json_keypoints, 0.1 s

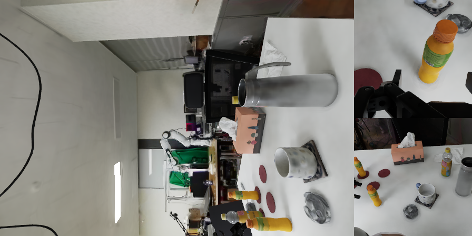R 428 203 131, 24 -74 -63, -94 -33 2, 84. Camera 102 -614 386, 81 58 7, 5 6 -100
{"arm": {"points": [398.8, 291.3, 206.7, 476.8, 219.9, 129.7, 378.2, 185.8, 132.1]}}

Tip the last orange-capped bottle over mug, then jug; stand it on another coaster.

{"arm": {"points": [390.4, 275.2, 212.8, 466.8, 202.5, 135.4, 367.2, 171.7, 136.2]}}
